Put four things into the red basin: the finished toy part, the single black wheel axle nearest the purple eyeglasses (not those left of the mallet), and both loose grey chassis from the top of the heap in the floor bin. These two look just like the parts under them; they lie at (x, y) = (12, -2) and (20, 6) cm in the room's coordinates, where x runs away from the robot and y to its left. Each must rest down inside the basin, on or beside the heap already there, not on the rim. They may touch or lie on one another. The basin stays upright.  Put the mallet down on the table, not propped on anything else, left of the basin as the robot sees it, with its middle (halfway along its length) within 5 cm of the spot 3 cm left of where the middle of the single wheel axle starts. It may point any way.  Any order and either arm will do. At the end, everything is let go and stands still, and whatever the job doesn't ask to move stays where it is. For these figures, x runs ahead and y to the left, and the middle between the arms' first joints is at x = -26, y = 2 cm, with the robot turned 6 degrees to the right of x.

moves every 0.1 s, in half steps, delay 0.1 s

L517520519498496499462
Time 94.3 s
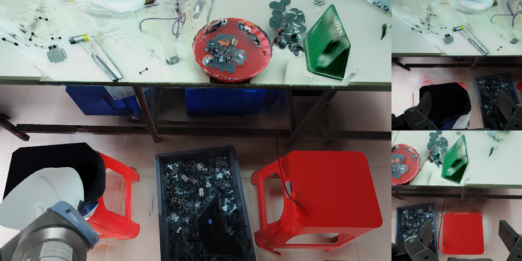C565 R613580328500587549600499501088 L392581333502588547600499499087

L536538537496494499462
L558564560491488498464
L566572568489486497480
L577586580486480495495
L582590585484478494500
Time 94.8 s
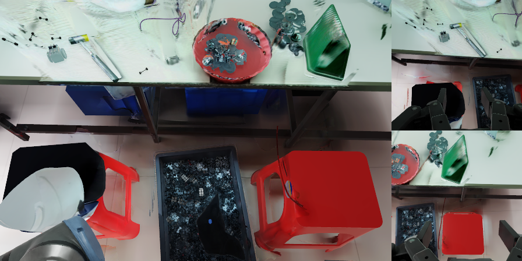C565 R613580328500587549600499501088 L402592343500590543600497507050

L585594589482474494500
L585594589480472493500
L585592589480470494500
L587594588478470493500
L587594588478470493500
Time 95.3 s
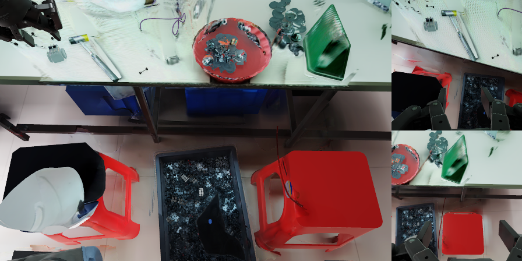C565 R613580328500587549600499501088 L423615364496596527595495530050

L586594590478470493500
L585596589478470493500
L585596587480470494500
L579606580480472494500
L576612574482474494500
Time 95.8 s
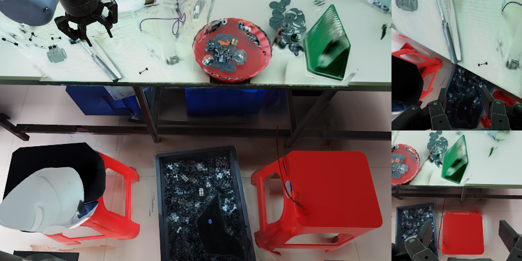C565 R613580328500587549600499501088 L440634382497599511586497550050

L561626564484478494500
L554630553486482495500
L536628537491488498500
L527618526496494499500
L513598513
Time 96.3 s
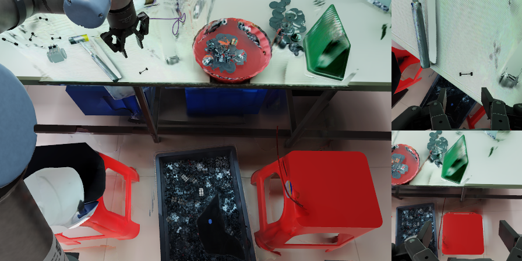C565 R613580328500587549600499501088 L452662394500600500578500562050

L508586506
L502548501
L500524502
hold
hold
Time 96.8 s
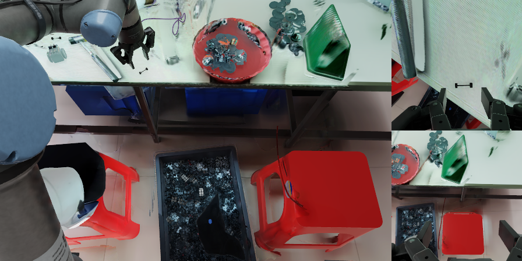C565 R613580328500587549600499501088 L454675395500600500578500563050

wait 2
L504514499
L507528496500498500500
L507536496
L505536497500496500500
L501532498
L501528498
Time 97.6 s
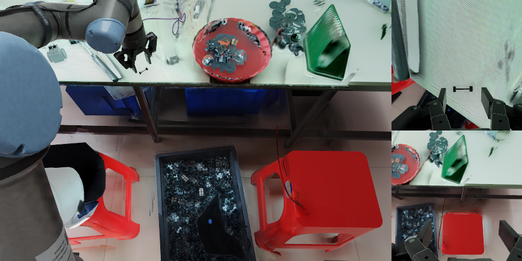C565 R613580328500587549600499501088 L455681395500600500577500564050

L500522498
L500518500
L501512498
L500506498
hold
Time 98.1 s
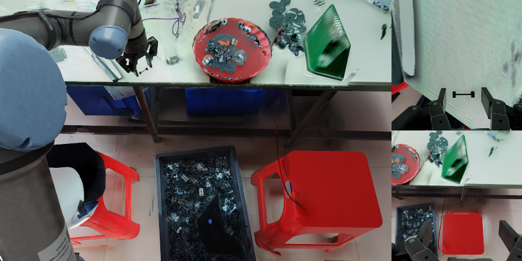C565 R613580328500587549600499501088 L455685395500600500577500564050

hold
hold
L500498500500500500460
L500496500500500500460
L500496500500500500460
L500496500500500500468
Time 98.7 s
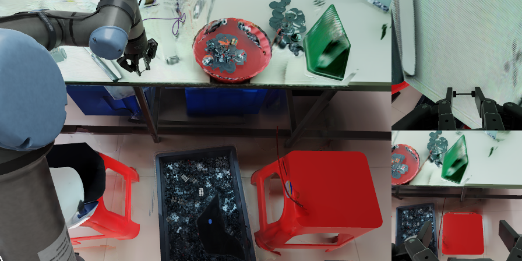C565 R613580328500587549600499501088 L455685395500600500577500564031

L500496502500500500470
L500496502500500500470
L500498502500500500470
hold
hold
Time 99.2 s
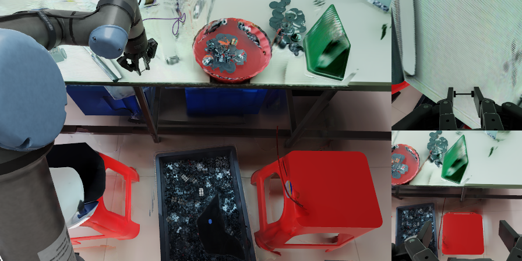C565 R613580328500587549600499501088 L455684395500600500577500564029

R477522506500498500460
R453544509498496499460
R422572517496494499460
R412582517496494499477
R396596521495492497493
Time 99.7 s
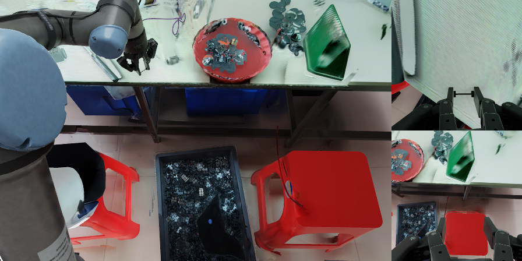C565 R604589330500588547600498504050 L455684395500600500577500564029

R390602522493490498500
R385606526493488496500
R387606525491488498500
R386606523491486496500
R386608523491486496500
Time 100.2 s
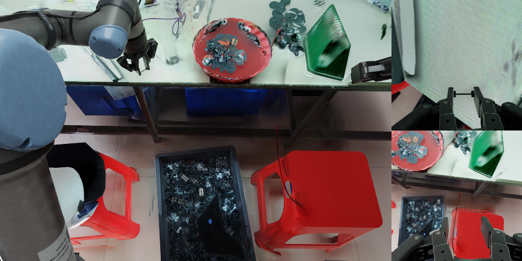C565 R577614336498591542599497513046 L455684395500600500577500564030

R386610521491484496500
R388610521491486496500
R392612520489484497500
R394616519489484497500
R399620516488482495500
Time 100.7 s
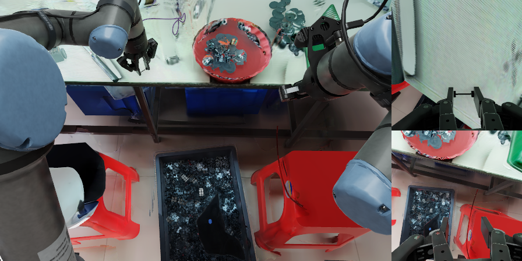C565 R552639341496594534597495525046 L455684395500600500577500564030

R398622514488484495500
R402624513488482495500
R403624515489482497500
R409628514489482497500 L500470500
R410628511491484496500 L500440500
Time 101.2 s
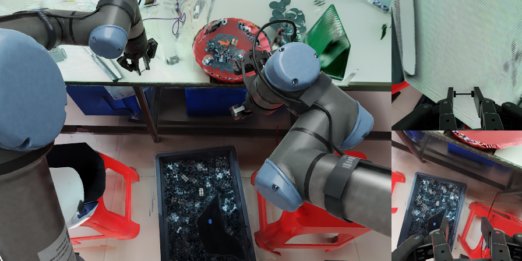C565 R533664344495596526593495537046 L455684395500600500577500564030

R414632508491484496500 L502400501
R417634508488482495500 L504386501
R421638507488482495500 L535380500502502500490
R425638506488482495500 L563382497500504500490
R429642503491484496500 L608418497
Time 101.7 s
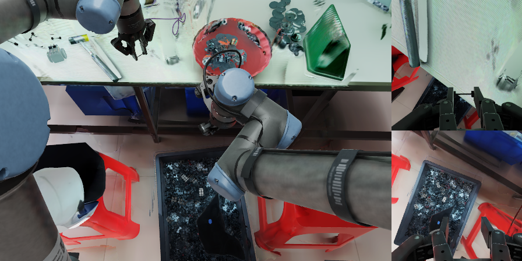C565 R513697346496599516586495551046 L460660395500600500577500564030

R433642502489484497500 L629450496500504500490
R434646499489484497500 L647488493502504500490
R436644499489484497500 L646498492500506500490
R440648500491486496500 L648504493
R443646501493486496500 L648502493500506500490
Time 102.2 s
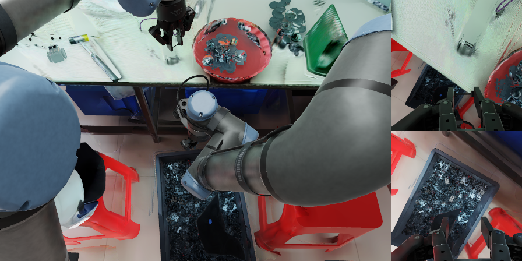C565 R499726346497600509580497560046 L487654394500600500579500561030

R447650501493486496500 L647502493
R449650500491486498500 L647502493500506500490
R455652501491488498500 L645506494
R457652502493490498500 L642508492
R466654502495492497500 L622526493500502500490
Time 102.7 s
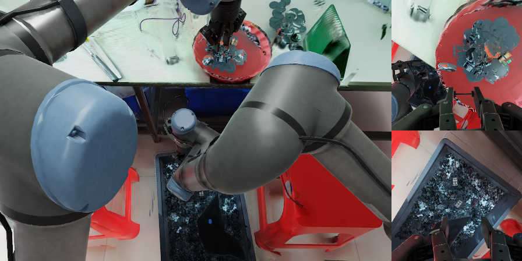C565 R487762347499600502573499568046 L523654392500600500581500558030

R469656501495492497500 L603540494
R480658503 L563558495
R484658504 L539562499
R497660503 L512544499
R499658504 L506524499
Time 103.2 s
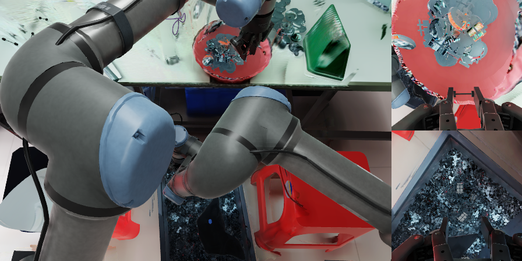C565 R482797348500600500570500571046 L538664392500600500582500558030

R501658504 L500506498
R501656504
R505642503
R504626501
R504600501
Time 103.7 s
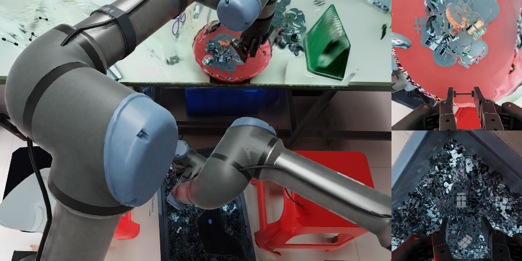C565 R482827349500600500570500571046 L538665392500600500582500558030

R504586499
R504548499
R504522499
hold
hold
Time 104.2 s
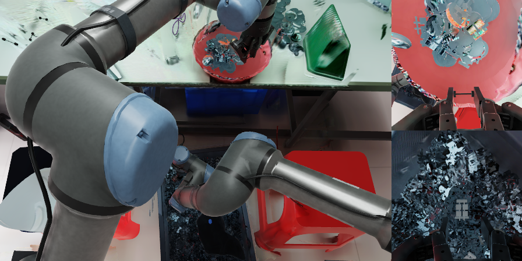C565 R482840348501600500570500571046 L538665392500600500582500558030

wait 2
R499512502 L492514502
R498526500 L483530504
R498536500 L483546504
R501538496 L491550504
R500534498 L499548502
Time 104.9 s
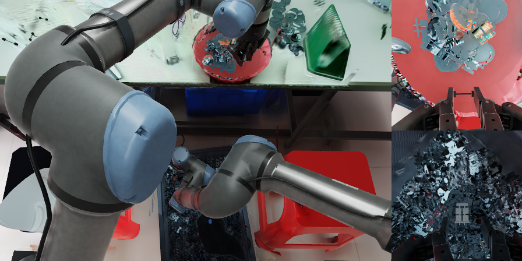C565 R481844349500600500570500571046 L536671392500600500582500558030

R499532496 L499542502
R499526496 L498534500
R499524496 L498530500
R501520496 L498522500
R501516496 L500518502
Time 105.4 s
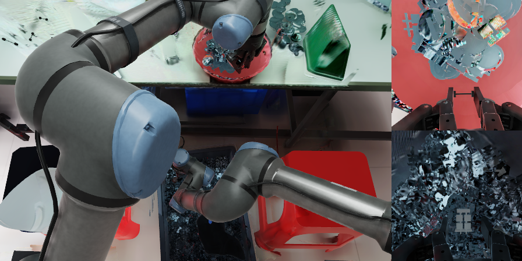C565 R481850349500600500570500571046 L536679392500600500582500558030

R501510496 L500510502
R500506498 L500504500
R500504498
R501502496
R501502496 L500496502
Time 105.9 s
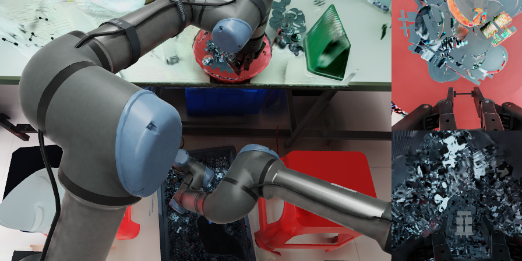C565 R481851349500600500570500571046 L535681392500600500582500558030

R501502496 L500496502
L500496502
hold
hold
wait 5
R502500500500500500460 L500498500500500500514
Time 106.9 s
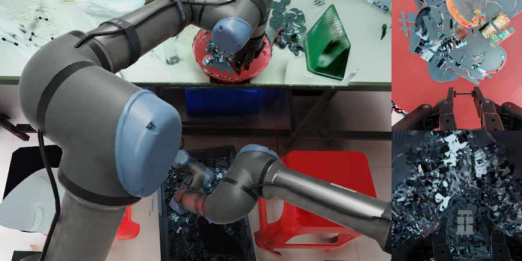C565 R481851349500600500570500571046 L536681392500600500582500558030

R500498500500500500460 L500498500500500500512
R500498500500500500460 L500496500500500500512
R497496503500500502473 L500498500500500500506
R497496503500500502477 L500480500
R497496503500500500477 L500464500
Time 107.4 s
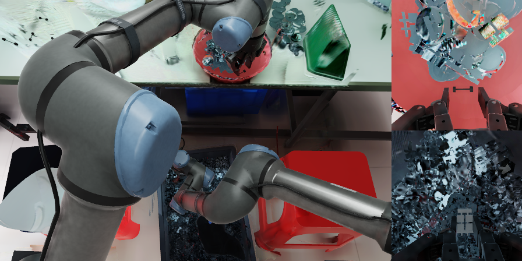C565 R481851348500600500570500571024 L536680392500600500582500558041

R499498502500500500477 L500440500
L500432500
L500428500
L500430500
L500456500
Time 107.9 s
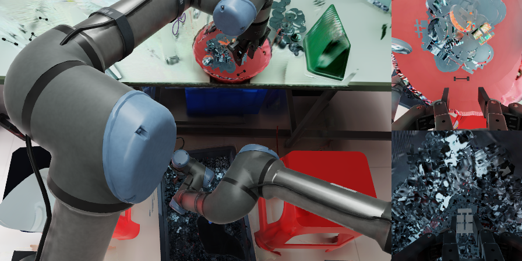C565 R481851348500600500570500571024 L536665392500600500582500558041

L500480500
hold
hold
hold
R500468500 L490474500498500500531
R500436500 L482444502498500500531
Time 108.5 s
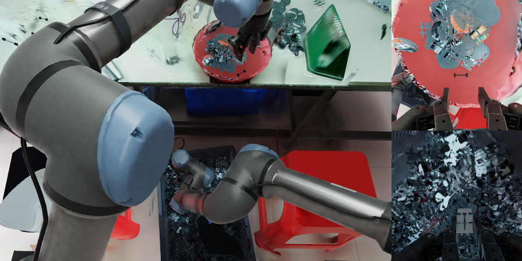C565 R481851348500600500570500571024 L535662392500600500582500558042

R499394502 L440442506500502500530
R497378503 L408460510502504500517
R499360502500494500490 L367488513500506500505
R497352503500492500490 L358492518500506500500
R497346503500488500490 L350500518500508500500
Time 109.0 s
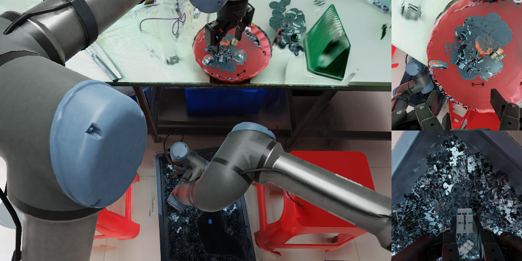C565 R481827348500600499569500572024 L518654394500600500583500556072

R496344501500490502490 L351498515500508500500
R498344500502488501490 L349500516500510500500
R500344500502488501490 L349498516500510500500
R506346501500486500490 L349500516500510500500
R508344500500484500490 L349498516500510500500
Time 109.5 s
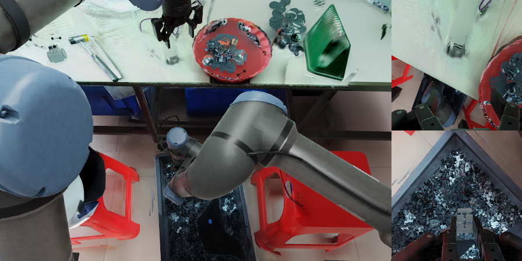C565 R482792348500600500562500578024 L484654398500600500587500550072

R514346499500484500490 L349500516500510500500
R516346500500484500490 L349498516500512500500
R518348500500484500490 L349500516500512500500
R520346499500484500490 L349500516500512500500
R522348497500484500490 L351500515500510500500
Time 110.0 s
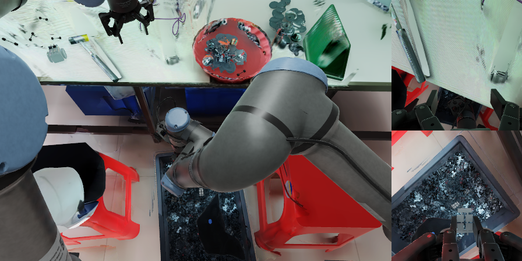C565 R486754348500600500551500586024 L446654402500600500591500542072

R524346498500482500490 L351500515500510500500
R526348498500482500490 L349500516500510500500
R528348497500482502490 L349500516500510500500
R528348497500482502490 L349500516500510500500
R528348497500482500490 L349500516500510500500
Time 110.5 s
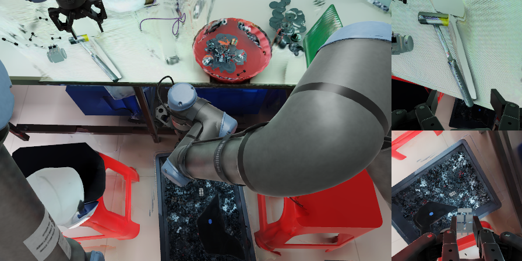C565 R492720347500600500539500592024 L413654405500600500594500535072

R529348499500482500490 L352506517500508500500
R531350501502484500490 L356510516500506500500
R535350508500484500490 L380534513
R538352511500484500490 L401554509500504500500
R542354523500484500490 L444572505
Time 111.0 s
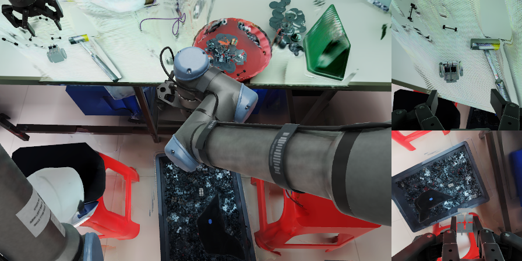C565 R499690347501600500527500596024 L385656408500600500595500530072

R546356528502484501490 L470572503
R557366548502486500490 L494548499
R564374559500486500490 L496524499
R574398583500488500490 L500506498
R578414594500488502490 L500504500
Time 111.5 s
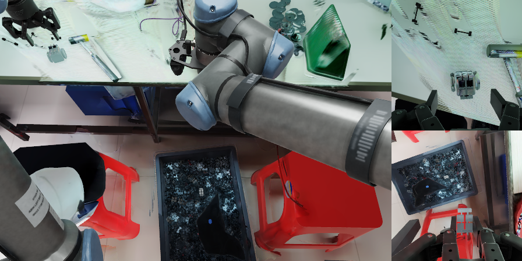C565 R512657358501600500515500599024 L379666409500600500596500530072

R585452613500490502490 L502504500
R587476621500490500490
R586504627500494498490
R585510630
R582520626
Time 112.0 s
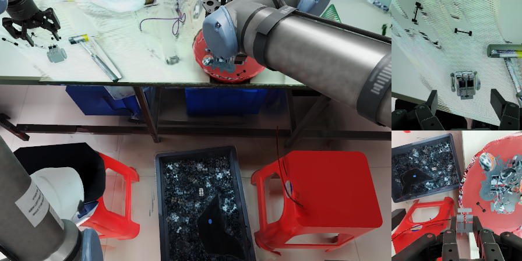C565 R530651382500600500509500600024 L379667409500600500596500530072

R580522627
R566542603
R554560586
R532574546
R517572529
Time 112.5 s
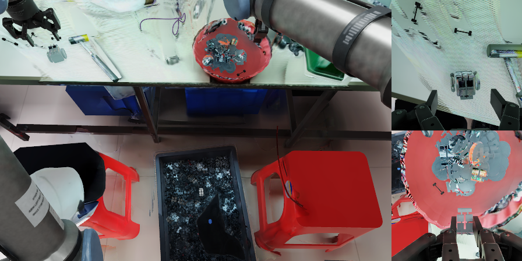C565 R545659406500600500509500600024 L379667409500600500596500530072

R504548507
R503524503
R500504500
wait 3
R500518500 L504512499500498500500
R500534500 L507524496500496500500
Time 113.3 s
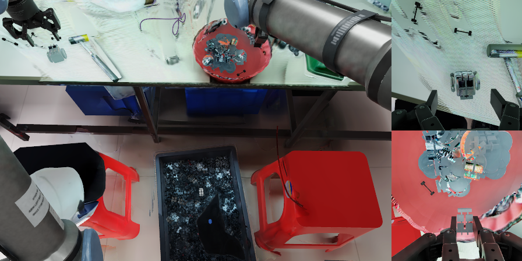C565 R546666408500600500509500600024 L380667409500600500596500530072

R500546500 L510536498500494500500
R500546500 L508536498500492500500
R500542500 L504534501
R500538500 L502530500
R500530498 L500526500
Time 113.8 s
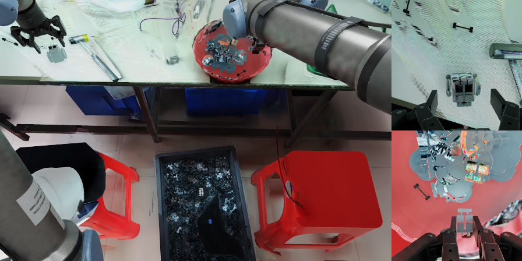C565 R546675408500600500509500600024 L381675408500600500594500534072

R501526498 L500524500
R501526496 L498518500
R501526496 L499514502
R503524495 L498506500
R503526495
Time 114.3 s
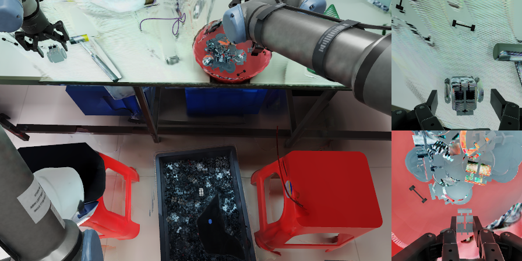C565 R546677409500600501509499600024 L381679408500600500594500534072

R503522495
R500500500500500500490 L500500500
R500500500
R501496496
R501488496
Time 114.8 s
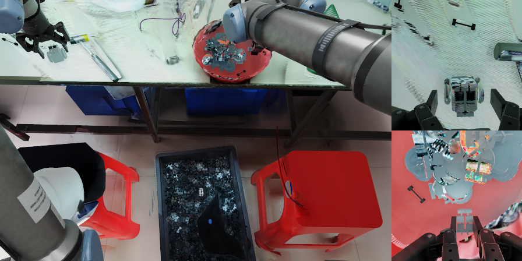C565 R546676409500600502509498600024 L381680408500600500594500534072

R499490496
R500492498
R498496500
R498496500
R498496500500500500516 L500498500500500500460
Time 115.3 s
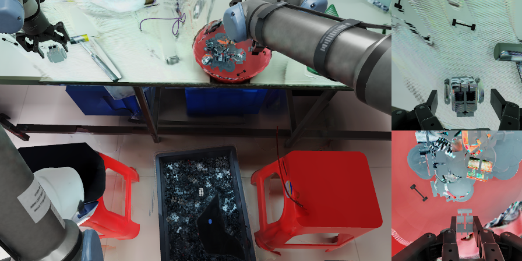C565 R546676409500600501509499600024 L381679408500600500594500534072

R498494500500500500516 L500496500500500500460
R498494500500500500516 L500496500500500500460
R500496500500500500508 L500498500500500500460
R500474500 L500500500500500500460
R500452500 L500500500500500500460
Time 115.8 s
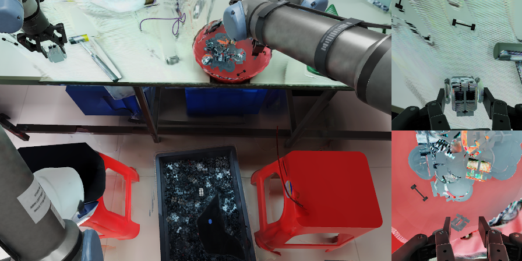C565 R546674409500600501509499600040 L381679408500600500594500534052

R500426500 L500500500500500500460
R500420500
R500446500
R500476500
hold
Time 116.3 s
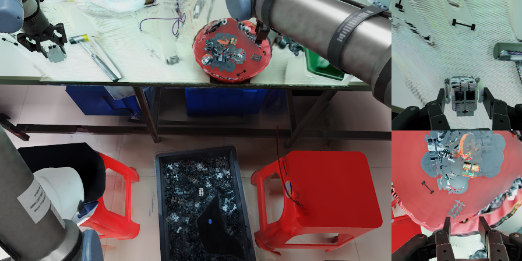C565 R546661409500600502509498600040 L381679408500600500594500534052

hold
R495474487
R490444476
R472442435500502500500
R458464401500504500500
R443482366500512500500
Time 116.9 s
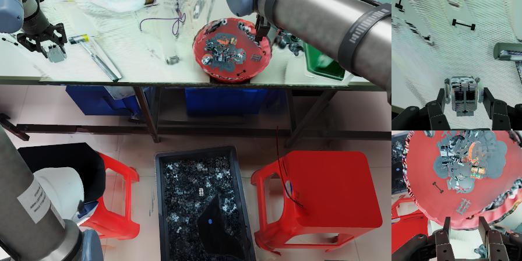C565 R542653399500600501510499599040 L381679408500600500594500534052

R440482360500520500500
R438490354500526500500 L500466500
R438496354500528500500 L500434500
R438524361500530500500 L505390503500506500490
R437548367500534500500 L513376501500512500490
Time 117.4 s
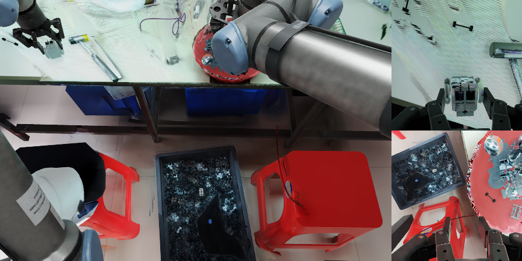C565 R528652367500600501529499596040 L381670408500600500594500533052

R444588386500536500500 L557380505500520500490
R449606399500538500500 L596398506502522500490
R456628420500538500500 L638442510502528500490
R461640431498540500500 L650472509502530500490
R467650448498542500500 L660498509502534500490
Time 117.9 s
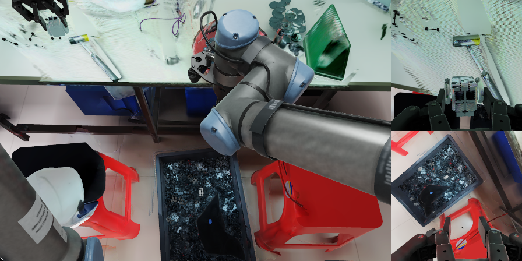C565 R517676345500600501555499583040 L403650409500600501599500515052

R471654456498542500500 L660500509502534500490
R474658467500542498500 L659504509502536500490
R477658473500542498500 L661504511500538500490
R480660478500542498500 L660504509500540500490
R480660478498542500500 L662504508500540500490
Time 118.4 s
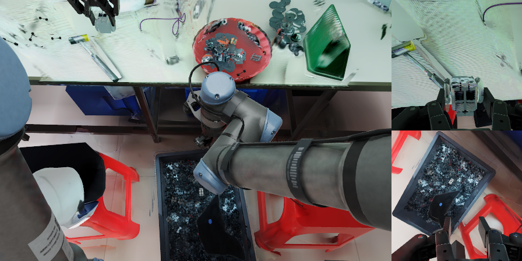C565 R511706338500600501577500563040 L435650411501600502600500490052

R482662478498540500500 L660506509502540500490
R481660480500540500500 L660506509502540500490
R483662481500538500500 L660506509502538500490
R484660483500536500500 L660504509500538500490
R486662485498534500500 L660506509500536500490
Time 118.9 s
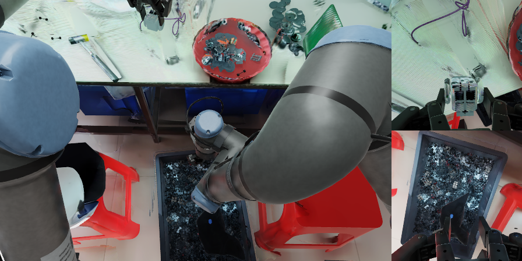C565 R507746334500600500594500534040 L474649414502600503591500459052

R486662485500532498500 L660506509500536500490
R488664486500530498500 L660508507502532500490
R491662488500526500500 L660506509502532500490
R496662491500520500500 L658508507500528500490
R498662492498516500500 L658506507500526502490
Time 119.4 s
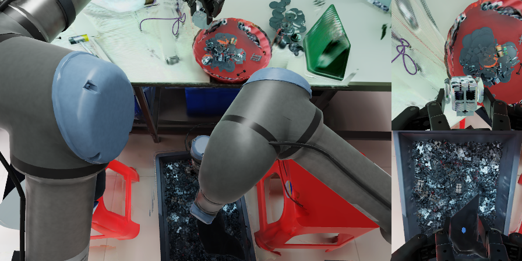C565 R504778331500600500599500514040 L507649416503600504579500439052

R499662496500508498500 L641518505500518502490
R501664498 L627526506500514502490
R504662499 L585548504498508500490
R505660497 L558560502
R503644497 L522550499
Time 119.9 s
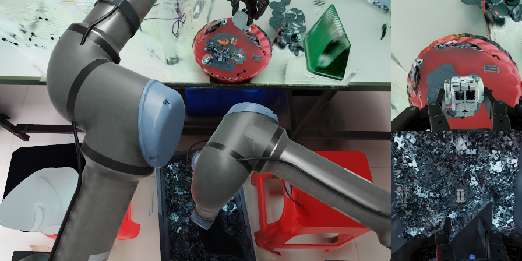C565 R503817331500600500600500509040 L535655417503600504571501429052

R505634497 L510526500
R503606497 L500506500
R505590497 L500506500
R505550497
R503524497 L500504500
